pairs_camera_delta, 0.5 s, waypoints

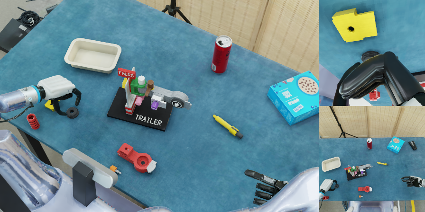R 235 179 1038, -62 -68 39, 29 27 92, 44, tips -25 90 119, -43 124 140, -31 76 72, -48 78 65, -63 79 55. L -297 8 1323, 38 75 54, 65 -63 41, 43, tips 11 91 120, 31 125 141, 28 79 84, 44 75 72, 59 76 62. Camera 1135, 0 -55 -83

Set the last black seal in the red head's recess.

R: grip=+6 thumb thumb_x=+0 thumb_y=+0 thumb_z=+0 index index_x=+0 index_y=+0 index_z=+0 | L: position x=+3 y=+9 z=+9 rotation rx=+0.2 ry=-0.1 rz=+0.5 grip=-8 thumb thumb_x=+0 thumb_y=+0 thumb_z=+0 index index_x=+0 index_y=-2 index_z=+0 little little_x=+0 little_y=+0 little_z=+0
